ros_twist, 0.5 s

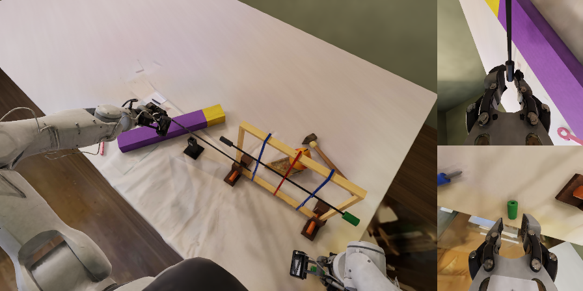R 414 -206 41, 1 0 -100, 91 41 1, 38. L 464 583 117, 79 6 -61, -61 -5 -79, 15. Camera 177 17 868, 38 33 -86, 66 -75 0

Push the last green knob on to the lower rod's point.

right_twist: {linear: {x: 0.000, y: 0.000, z: -0.048}, angular: {x: 0.00, y: 0.00, z: 0.00}}
right_gripper: {position: 0.038}
left_twist: {linear: {x: 0.000, y: 0.000, z: 0.000}, angular: {x: 0.00, y: 0.00, z: 0.00}}
left_gripper: {position: 0.000}
